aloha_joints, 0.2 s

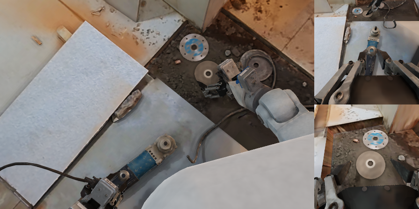R joints -70 70 11 68 10 -8 -13, 429 -190 -3, 64 30 -71, 43 -90 0, 96. L joints 113 -49 -19 -115 -2 9 18, 180 124 157, 43 -56 -71, -79 -61 0, 27. Camera 98 57 1190, 22 -6 -97, -25 -97 0
[1.969, -0.847, -0.323, -2.012, -0.038, 0.154, 0.314, 0.26, -1.229, 1.218, 0.199, 1.188, 0.173, -0.139, -0.224, 0.95]

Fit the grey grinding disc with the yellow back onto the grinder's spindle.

[1.969, -0.847, -0.323, -2.012, -0.038, 0.154, 0.314, 0.00, -1.221, 1.221, 0.198, 1.168, 0.173, -0.126, -0.228, 0.96]
